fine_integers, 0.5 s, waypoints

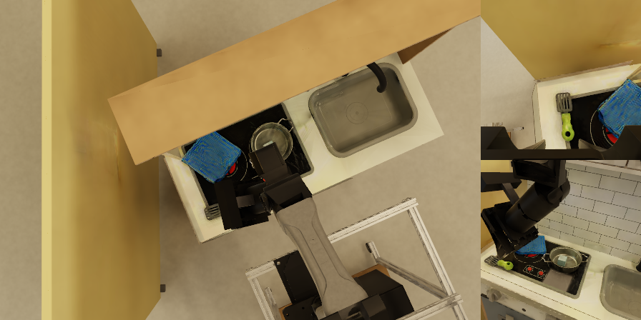R 301 85 73, 4 67 -74, 98 -17 -10, 45. Camera 346 70 1032, 5 -2 -100, -40 -92 0
30141,8479,7348,-19623,-15877,-6574,4515

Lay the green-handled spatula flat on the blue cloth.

30885,10137,5593,-18263,-17195,-6965,4606
